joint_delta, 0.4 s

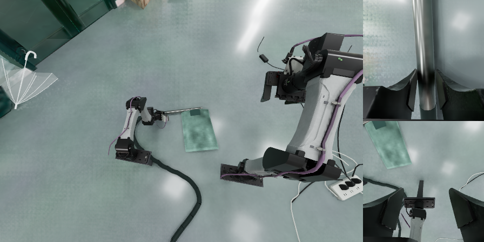R joints -11 86 110 -88 -6 -10, 276 -353 630, 44 2 -90, 0 -100 -2, 87. L joints 8 182 79 59 34 88, 465 309 28, 67 -47 -57, -69 -13 -71, 35. Camera -91 -81 1105, 42 17 -89, 18 -98 -10

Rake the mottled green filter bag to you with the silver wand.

L504505492524489507465
